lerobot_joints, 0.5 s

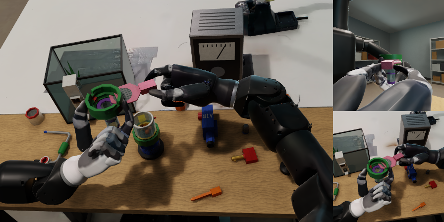R joints -53 -24 40 32 63 0 55, 415 -7 263, -59 66 46, 74 67 0, 17, tips -19 78 180, -21 124 188, -26 87 129, -44 91 126, -64 96 121. L joints -46 39 -81 -11 -153 13 -45, 361 59 273, 48 2 88, 10 -100 -2, 61, tips 9 84 159, 9 170 163, 19 114 109, 37 109 105, 54 114 103. Camera 12 -189 710, 60 23 -76, 19 -97 -14
{"right_j1.pos": -53.4, "right_j2.pos": -24.3, "right_j3.pos": 40.4, "right_j4.pos": 32.3, "right_j5.pos": 62.9, "right_j6.pos": 0.0, "right_j7.pos": 55.3, "right_grip.pos": 20, "right_thumb_x.pos": -18.9, "right_thumb_y.pos": 78.5, "right_thumb_z.pos": 179.9, "right_index_x.pos": -21.1, "right_index_y.pos": 123.7, "right_index_z.pos": 188.4, "right_middle_x.pos": -26.3, "right_middle_y.pos": 87.1, "right_middle_z.pos": 128.5, "right_ring_x.pos": -43.8, "right_ring_y.pos": 90.8, "right_ring_z.pos": 126.4, "right_little_x.pos": -64.5, "right_little_y.pos": 96.0, "right_little_z.pos": 121.0, "left_j1.pos": -45.7, "left_j2.pos": 39.1, "left_j3.pos": -81.1, "left_j4.pos": -11.4, "left_j5.pos": -153.3, "left_j6.pos": 12.5, "left_j7.pos": -45.2, "left_grip.pos": 77, "left_thumb_x.pos": 9.3, "left_thumb_y.pos": 84.2, "left_thumb_z.pos": 158.6, "left_index_x.pos": 8.5, "left_index_y.pos": 169.5, "left_index_z.pos": 162.8, "left_middle_x.pos": 19.4, "left_middle_y.pos": 114.2, "left_middle_z.pos": 109.3, "left_ring_x.pos": 36.5, "left_ring_y.pos": 109.3, "left_ring_z.pos": 105.4, "left_little_x.pos": 54.0, "left_little_y.pos": 113.6, "left_little_z.pos": 103.0}

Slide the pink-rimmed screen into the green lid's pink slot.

{"right_j1.pos": -56.1, "right_j2.pos": -23.3, "right_j3.pos": 45.3, "right_j4.pos": 35.6, "right_j5.pos": 65.4, "right_j6.pos": -2.2, "right_j7.pos": 58.0, "right_grip.pos": 0, "right_thumb_x.pos": -18.9, "right_thumb_y.pos": 78.5, "right_thumb_z.pos": 179.9, "right_index_x.pos": -21.1, "right_index_y.pos": 123.4, "right_index_z.pos": 188.3, "right_middle_x.pos": -26.3, "right_middle_y.pos": 87.1, "right_middle_z.pos": 128.5, "right_ring_x.pos": -43.8, "right_ring_y.pos": 90.8, "right_ring_z.pos": 126.4, "right_little_x.pos": -64.5, "right_little_y.pos": 96.0, "right_little_z.pos": 121.0, "left_j1.pos": -45.6, "left_j2.pos": 39.0, "left_j3.pos": -81.4, "left_j4.pos": -11.4, "left_j5.pos": -153.2, "left_j6.pos": 12.3, "left_j7.pos": -45.2, "left_grip.pos": 21, "left_thumb_x.pos": 9.0, "left_thumb_y.pos": 84.0, "left_thumb_z.pos": 158.7, "left_index_x.pos": 8.5, "left_index_y.pos": 169.5, "left_index_z.pos": 162.8, "left_middle_x.pos": 19.4, "left_middle_y.pos": 114.2, "left_middle_z.pos": 109.3, "left_ring_x.pos": 36.5, "left_ring_y.pos": 109.4, "left_ring_z.pos": 105.2, "left_little_x.pos": 54.0, "left_little_y.pos": 113.6, "left_little_z.pos": 103.0}
